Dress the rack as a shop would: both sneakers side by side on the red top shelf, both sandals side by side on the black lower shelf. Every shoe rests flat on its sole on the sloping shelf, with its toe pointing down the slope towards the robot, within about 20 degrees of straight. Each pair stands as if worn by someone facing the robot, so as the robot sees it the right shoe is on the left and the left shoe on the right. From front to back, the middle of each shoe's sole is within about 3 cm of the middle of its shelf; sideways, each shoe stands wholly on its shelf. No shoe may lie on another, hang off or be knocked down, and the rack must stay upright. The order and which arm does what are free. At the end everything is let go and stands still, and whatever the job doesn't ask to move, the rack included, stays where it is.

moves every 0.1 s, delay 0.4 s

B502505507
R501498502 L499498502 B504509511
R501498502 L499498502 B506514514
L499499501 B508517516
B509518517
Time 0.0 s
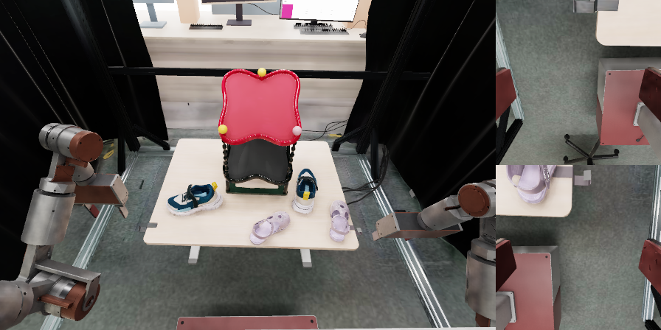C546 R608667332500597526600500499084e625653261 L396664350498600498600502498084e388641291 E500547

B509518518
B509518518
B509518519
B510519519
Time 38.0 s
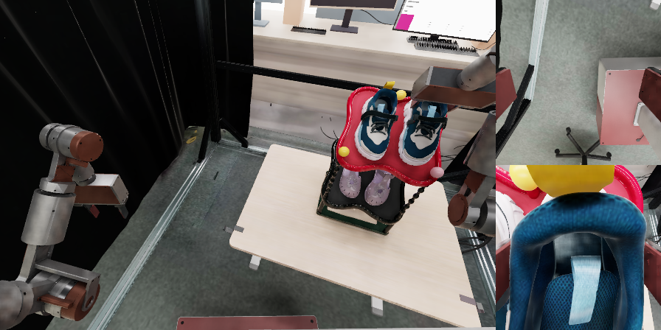C546 R627591396523577560594498467076e621608321 L394661350498600498600502500084e388638291 E500547

R500504502e490504500
R499502501
R500501500500500500514
R500501500500500500508
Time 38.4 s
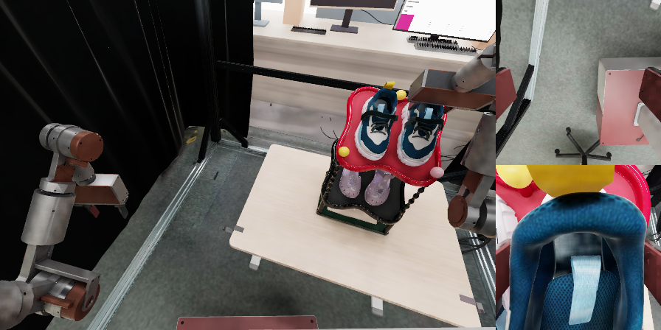C546 R629595399524578559594497466076e620608321 L394661350498600498600502500084e388638291 E500547

R500500501500500500506
hold
hold
hold
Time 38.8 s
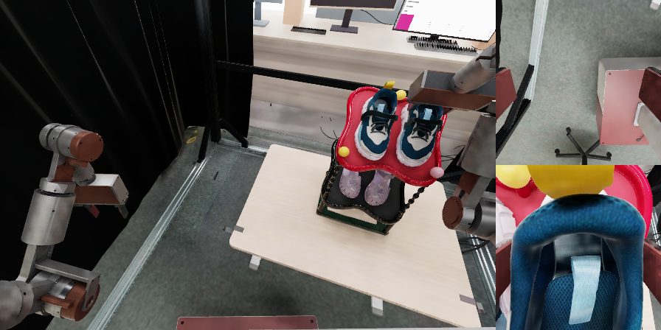C546 R629595400523577559594497466081e618609321 L394661350498600498600502500084e388638291 E500547

R499495497
R498490494
R496480488500500501500
R494472483
R492471480
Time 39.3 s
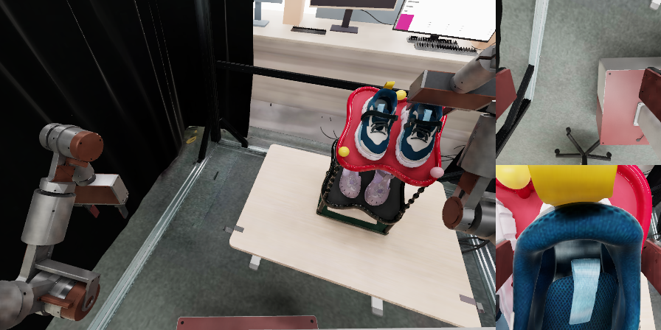C546 R629595399523577559594497466084e618609321 L394661350498600498600502500084e388638291 E500547

R490475479e491485510
R492482485e489490507
R494489492
R498495497
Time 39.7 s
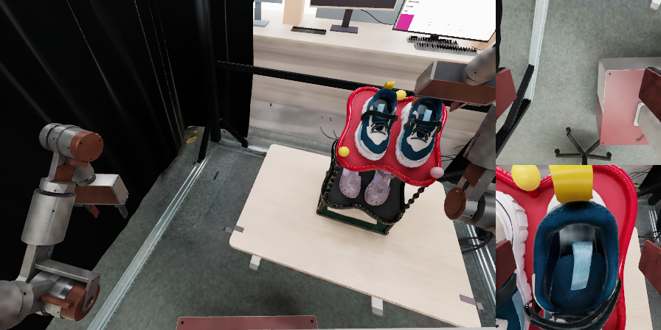C546 R627587394523578558594498466084e618604324 L394661350498600498600502500084e388638291 E500547

hold
hold
hold
hold
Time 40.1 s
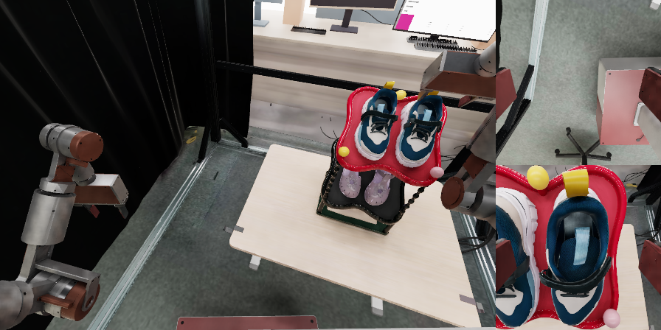C546 R624580388523578558594498466084e616600326 L394661350498600498600502500084e388638291 E500547

hold
hold
hold
hold
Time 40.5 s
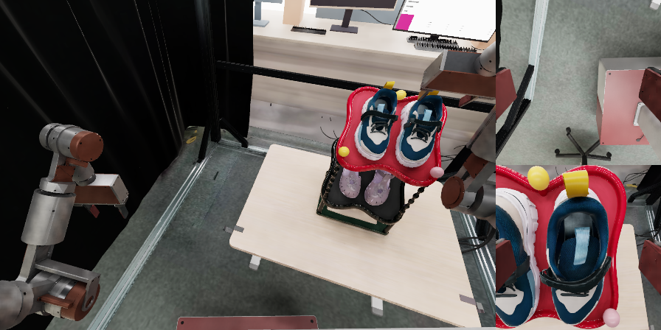C546 R624580388523578559594498466084e616600327 L394661350498600498600502500084e388638291 E500547

hold
hold
hold
hold
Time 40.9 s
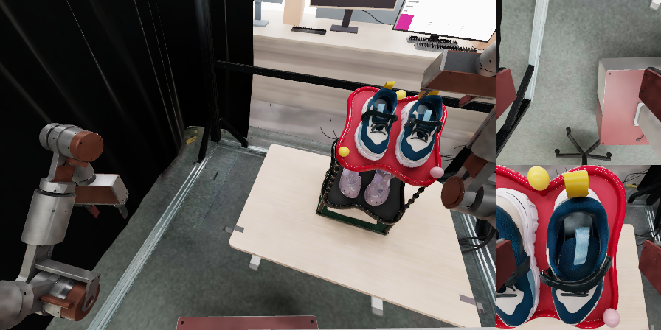C546 R624580388523578559594498466084e616600327 L394661350498600498600502500084e388638291 E500547

hold
hold
hold
hold
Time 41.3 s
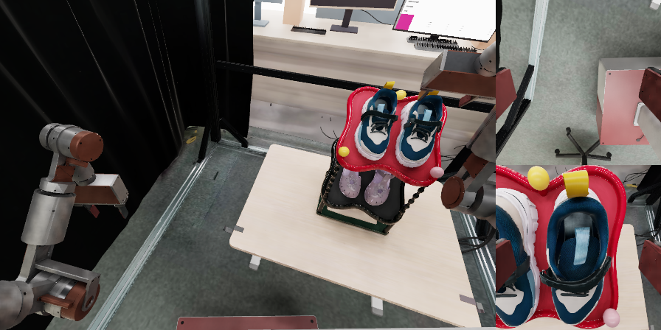C546 R624580388523578559594498466084e616600327 L394661350498600498600502500084e388638291 E500547

done
